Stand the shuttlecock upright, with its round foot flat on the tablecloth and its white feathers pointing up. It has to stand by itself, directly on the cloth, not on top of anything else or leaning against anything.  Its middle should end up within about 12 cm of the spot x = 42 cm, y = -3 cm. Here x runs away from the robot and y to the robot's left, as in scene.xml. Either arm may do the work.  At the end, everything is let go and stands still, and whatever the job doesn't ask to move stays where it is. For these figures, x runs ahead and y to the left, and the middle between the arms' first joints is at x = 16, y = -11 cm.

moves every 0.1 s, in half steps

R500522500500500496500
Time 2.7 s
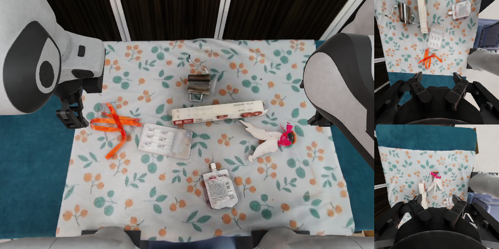C569 R571636311501600500502500400085e572551192 L445636309501600498504498400085e447552192

R502544502501498494500
R504584502502496480500
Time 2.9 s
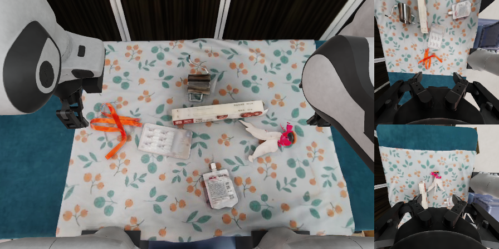C569 R571637312502600501503501400085e572551192 L445636309501600498504498400085e447552192

R506618503503494466500
R510652501503492452500
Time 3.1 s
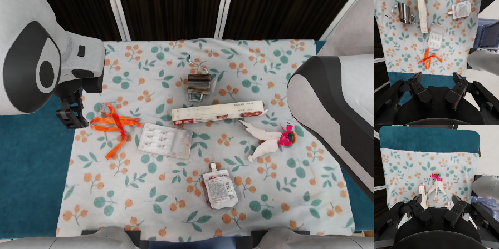C569 R571644312510599503505503400085e570550194 L445636309501600498504498400085e447552192

R514670501502490444500
R520674502500490442500
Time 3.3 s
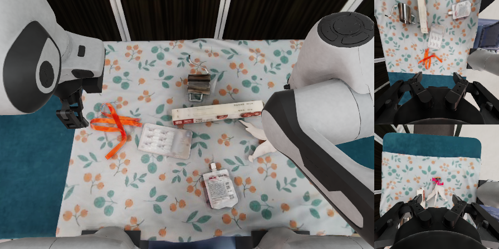C569 R572656312524597506507504400085e567549199 L445636309501600498504498400085e447552192

R524670502500490444500
R524652504497490451500
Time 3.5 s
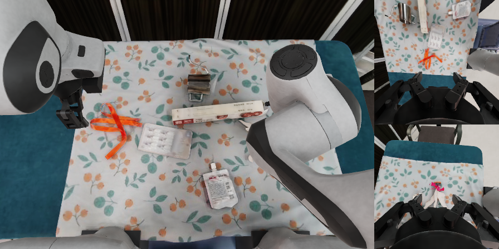C569 R574667312540591508511504401085e563546208 L445636309501600498504498400085e447552192

R521636506496492459500
R517616508495494473500
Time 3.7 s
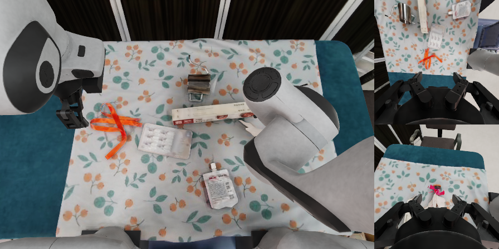C569 R575674312549587509513503401085e561545216 L445636309501600498504498400085e447552192

R515602512496498483500
R511580515497500494500
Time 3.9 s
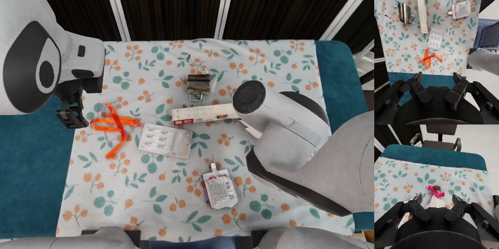C569 R577683311555583509515501401085e561544228 L445636309501600498504498400085e447552192

R509566515
R503546514
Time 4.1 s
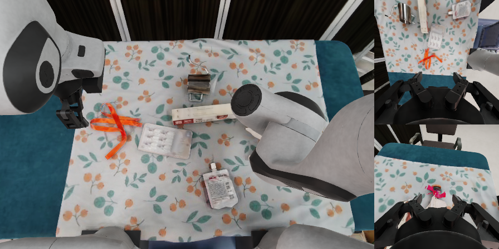C569 R578687312556583508514500401085e563544235 L445636309501600498504498400085e447552192

R499530510
R497518510
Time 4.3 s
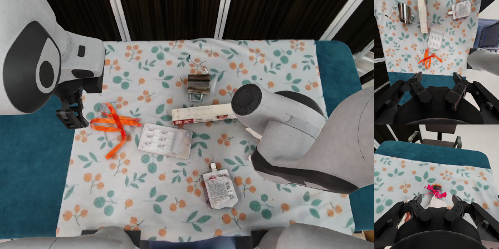C569 R578688312555583507514500401085e564544238 L445636309501600498504498400085e447552192

R497510508
R499508506
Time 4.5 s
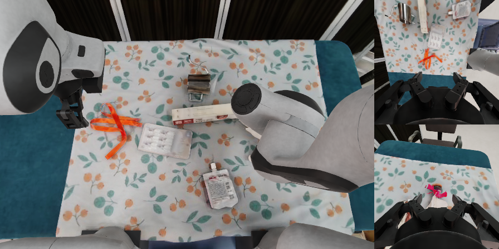C569 R578689313555583508514500401085e564544238 L445636309501600498504498400085e447552192

R500510504
R500510504
R500510504
R500510504
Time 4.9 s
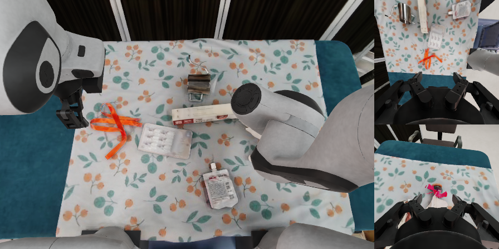C569 R578689313555583508514500401085e564544238 L445636309501600498504498400085e447552192

R500510504
R500510504
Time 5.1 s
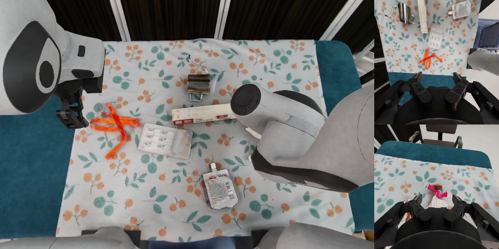C569 R578689313555583508514500401085e564544239 L445636309501600498504498400085e447552192

R500510502
R500508502
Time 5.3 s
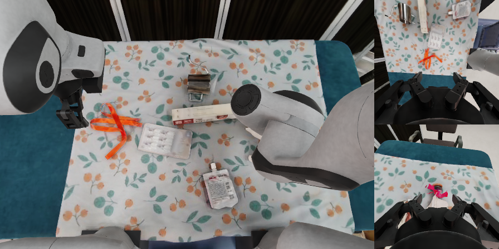C569 R578689313555583508514500401085e564545239 L445636309501600498504498400085e447552192

R500504502
hold
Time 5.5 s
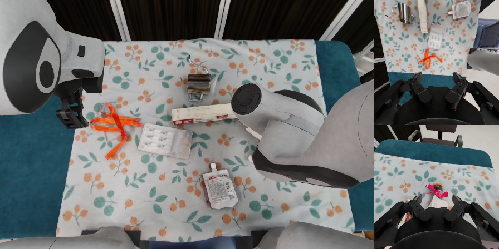C569 R578690313555583508514500401085e565545240 L445636309501600498504498400085e447552192

hold
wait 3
R510514501
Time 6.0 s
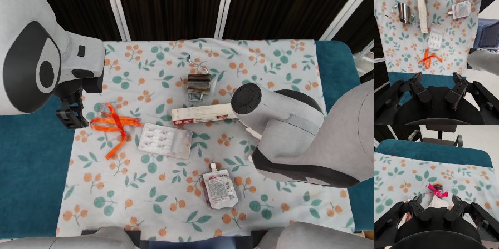C569 R578690313555583508514500401085e565545240 L445636309501600498504498400085e447552192

R522530502
R536554502500500500491
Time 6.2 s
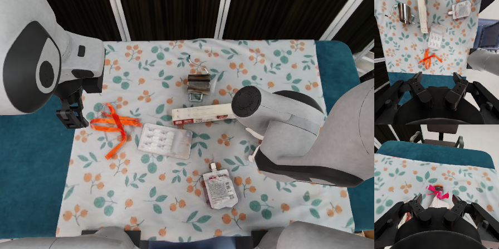C569 R579690314556583509515501401085e565545241 L445636309501600498504498400085e447552192

R544572502498500502491
R544578502496502504485
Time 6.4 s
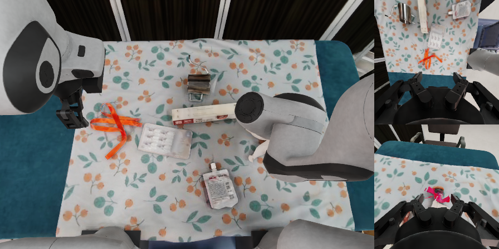C569 R583695314556582511517502401077e569546248 L445636309501600498504498400085e447552192

R540576504493504505493
R530562505495504506494
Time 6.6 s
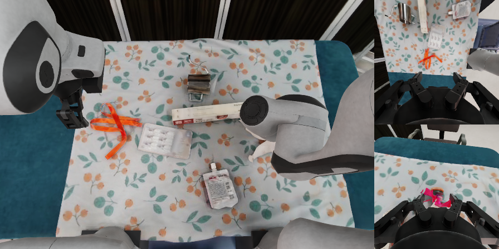C569 R586701314555583510516501401071e574548254 L445636309501600498504498400085e447552192

R523548506
R514528505
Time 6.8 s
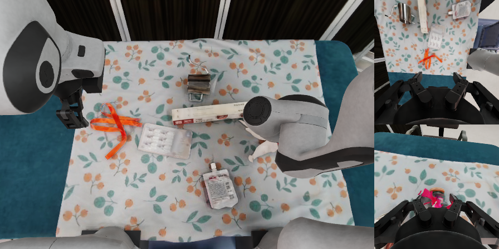C569 R587704314555583509515501401070e576550258 L445636309501600498504498400085e447552192

R508512505
R506502505
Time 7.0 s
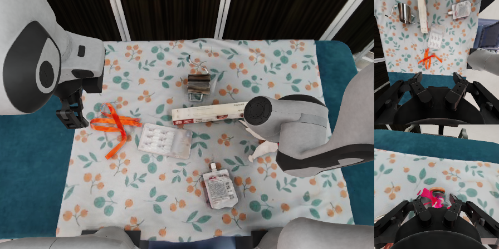C569 R587706314554584508515500401070e578551260 L445636309501600498504498400085e447552192

R508498503
R508496501
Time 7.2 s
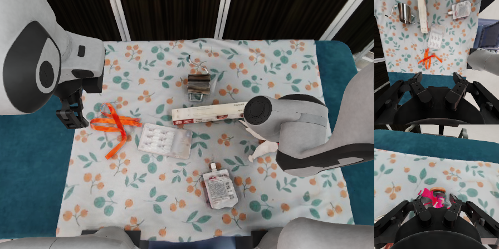C569 R587706315554584509515500401070e578551261 L445636309501600498504498400085e447552192

R508498501
R508498499
R508498499
R508498499
R508498499
R508498499
R506498499
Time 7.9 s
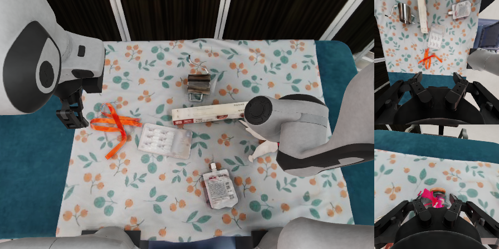C569 R588706315554584508515501401070e578551261 L445636309501600498504498400085e447552192

R504498500
hold
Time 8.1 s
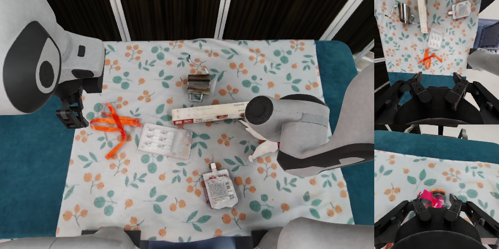C569 R588706315554584508514500401070e578551261 L445636309501600498504498400085e447552192

hold
hold
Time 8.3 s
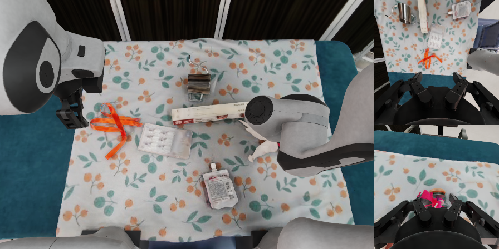C569 R588706315554584508514500401070e578551261 L445636309501600498504498400085e447552192

R500498500498498498460
R500498500498498498460
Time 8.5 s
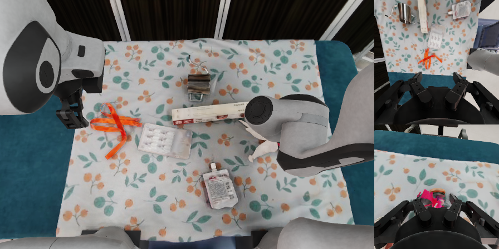C569 R588706315554584508515500401063e578551261 L445636309501600498504498400085e447552192

R500498500498498498460
R502496500498500498460
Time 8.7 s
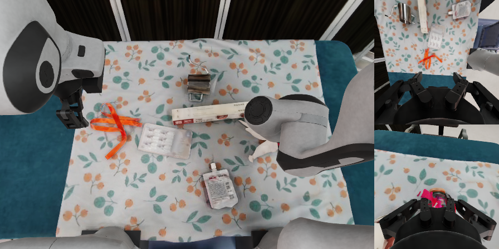C569 R588706315554584508515500401041e578551261 L445636309501600498504498400085e447552192

R502496500498500498460
R502498500498500498460
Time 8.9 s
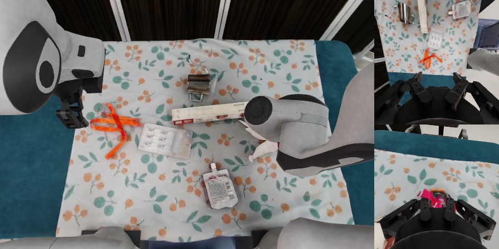C569 R588706315554584508515500401040e578551261 L445636309501600498504498400085e447552192

R502498500498500498460
R502498500498500498460
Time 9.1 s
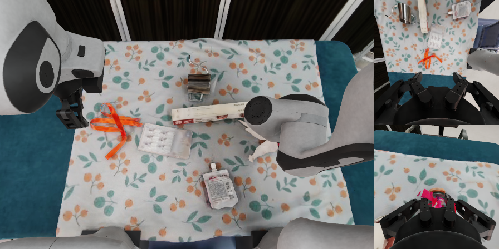C569 R588706315554584509515500401040e578551261 L445636309501600498504498400085e447552192

hold
hold
hold
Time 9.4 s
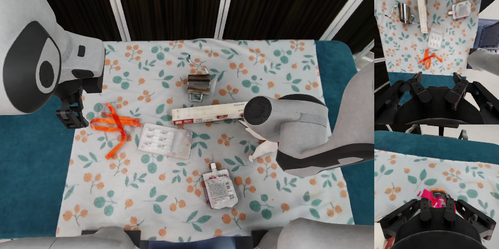C569 R588706315555583509515500401040e578551261 L445636309501600498504498400085e447552192

hold
R496474500
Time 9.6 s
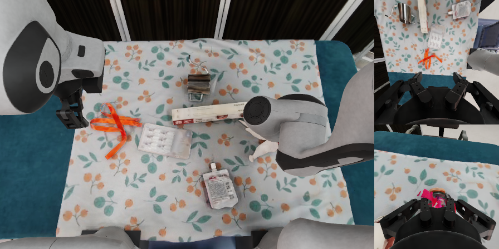C569 R588705315555583508515500401040e577551261 L445636309501600498504498400085e447552192

R490452501
R469428505499500514490
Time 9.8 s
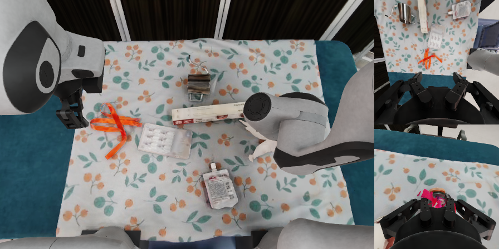C569 R587704315554584505514497401040e577550259 L445636309501600498504498400085e447552192

R451406509499498526490
R437402510502496540490
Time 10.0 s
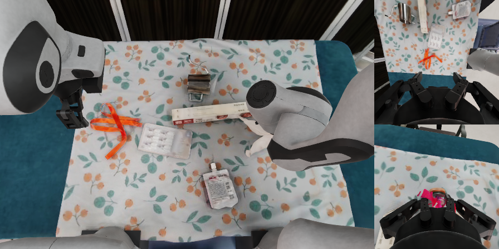C569 R583700317546589502513495401040e574548254 L445636309501600498504498400085e447552192

R435406504504496545490
R430420495505498547490
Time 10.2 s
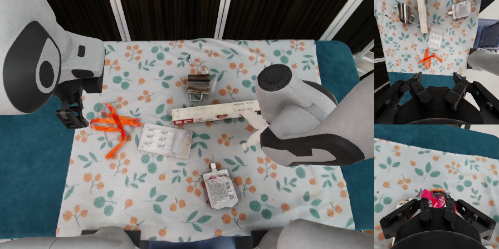C569 R577694318534594500513495401040e570546246 L445636309501600498504498400085e447552192

R427432489503498547490
R421444486503498549490
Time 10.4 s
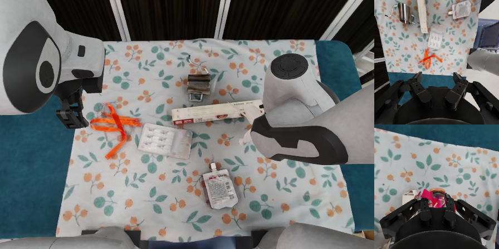C569 R571690318521598498514495401040e567544240 L445636309501600498504498400085e447552192

R415452487503498549490
R443464488505500533490
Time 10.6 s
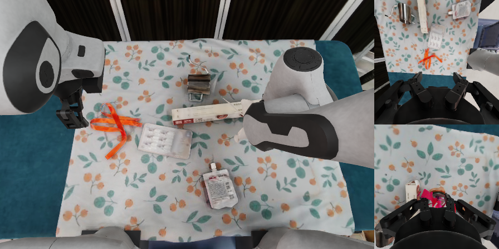C569 R565687318511599498515497401040e567544236 L445636309501600498504498400085e447552192

R443468484501500532490
R436470480499502534490
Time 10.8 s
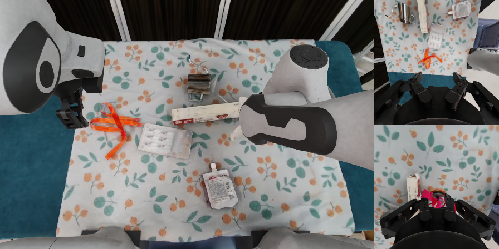C569 R559686318500600497515497401040e567544234 L445636309501600498504498400085e447552192

R447472483499502530490
R437470484499502532490
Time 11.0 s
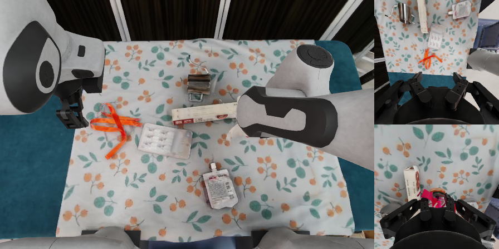C569 R554685316491599496515497401040e567544234 L445636309501600498504498400085e447552192

R429468485498502538490
R439470486499500532490
